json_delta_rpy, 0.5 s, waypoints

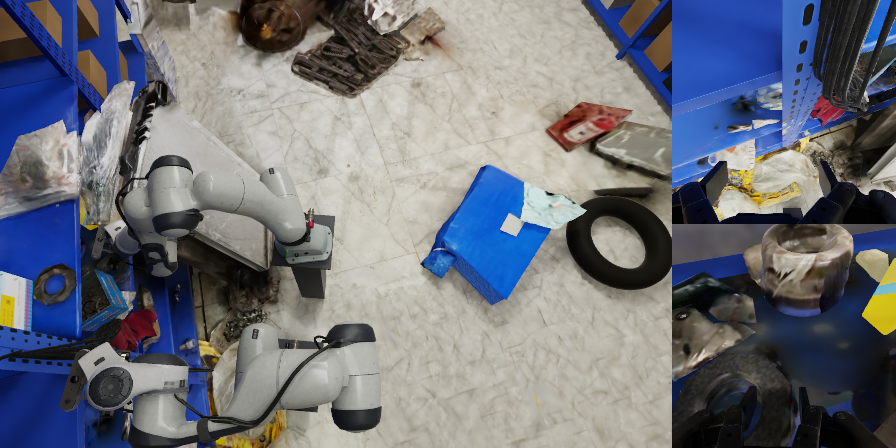R 677 -119 41, 66 5 -75, 7 -100 0, 45. L 345 299 380, 45 -1 -89, 0 -100 2, 87. Camera -212 270 1443, 3 -39 -92, -100 -8 0

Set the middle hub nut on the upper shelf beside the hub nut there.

{"right": {"position": {"x": -3.8, "y": -0.9, "z": -0.3}, "rotation": {"roll": 0.0, "pitch": 0.8, "yaw": -0.1}, "grip": 0.50}}
